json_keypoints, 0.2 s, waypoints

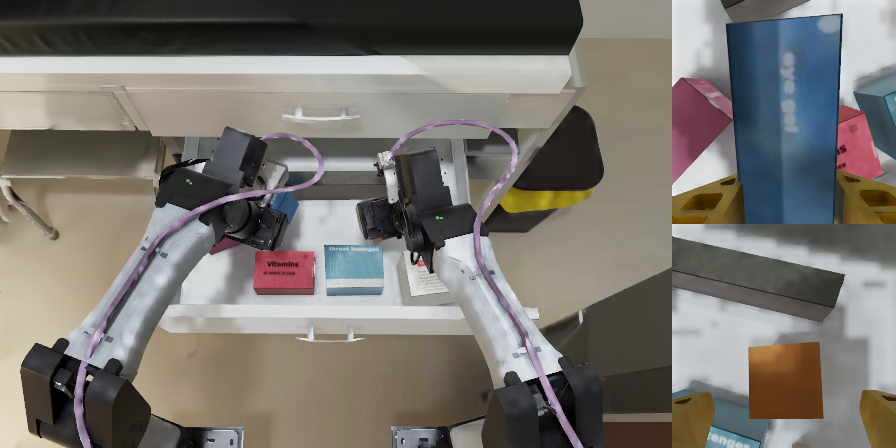R 382 -125 136, 49 17 -85, 28 -96 -3, 75. L 341 89 153, 22 -18 -96, -37 -93 9, 37. Camera 48 -24 920, 36 -1 -93, 0 -100 1
{"right": {"points": [322.8, -145.1, 238.6, 368.5, -78.9, 137.6, 395.1, -170.2, 134.7]}, "left": {"points": [315.3, 111.0, 268.5, 330.7, 62.6, 156.1, 351.7, 115.6, 150.7]}}

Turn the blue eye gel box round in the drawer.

{"right": {"points": [322.2, -142.5, 240.5, 365.2, -79.3, 136.7, 393.2, -169.5, 136.3]}, "left": {"points": [309.4, 117.4, 287.0, 330.3, 97.8, 170.1, 327.3, 117.5, 168.0]}}
